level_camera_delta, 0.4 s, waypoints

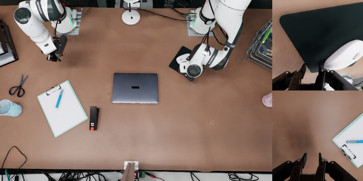R -471 886 510, 0 100 1, -20 1 -98, 37. L 422 1022 548, 36 76 54, -75 -11 65, 37. Camera 1039, 0 95 31, 100 0 0

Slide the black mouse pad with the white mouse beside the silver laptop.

R500500500500500500501 L455496540499493502501
